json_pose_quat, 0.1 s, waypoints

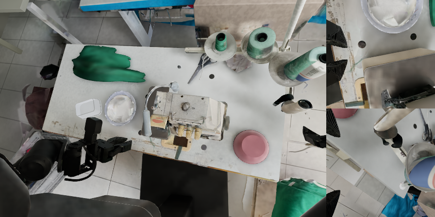R 269 -535 115, 49 30 -81, 50 -87 -2, 95. L 168 143 122, 28 -26 -93, -30 -94 17, 24. Camera 154 -211 858, 20 26 -94, 5 -96 -26
{"right": {"position": [0.269, -0.535, 0.115], "rotation": [0.088, -0.922, -0.241, -0.291], "gripper": 0.095}, "left": {"position": [0.168, 0.143, 0.122], "rotation": [0.111, 0.972, -0.137, 0.158], "gripper": 0.024}}

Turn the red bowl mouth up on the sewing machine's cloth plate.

{"left": {"position": [0.121, 0.126, 0.133], "rotation": [0.154, 0.970, -0.093, 0.161], "gripper": 0.025}}
